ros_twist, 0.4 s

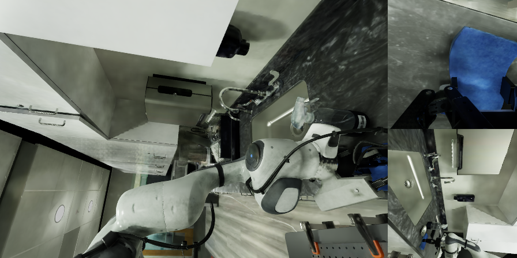R 311 -248 15, 1 0 -100, -2 100 0, 55. Camera 130 -600 555, 54 83 -14, 2 -18 -98

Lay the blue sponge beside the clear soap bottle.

twist: {linear: {x: 0.000, y: 0.001, z: -0.001}, angular: {x: 0.00, y: 0.00, z: 0.00}}
gripper: {position: 0.014}
